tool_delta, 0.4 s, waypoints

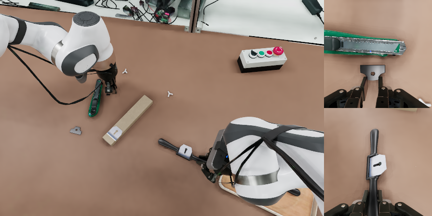R 135 755 185, -51 82 25, 44 0 90, 19. L -198 758 478, 1 100 0, -6 0 100, 22. Camera 771, 0 89 46, 100 0 0

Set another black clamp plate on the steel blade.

R500500500500500500481 L501500460497499530478
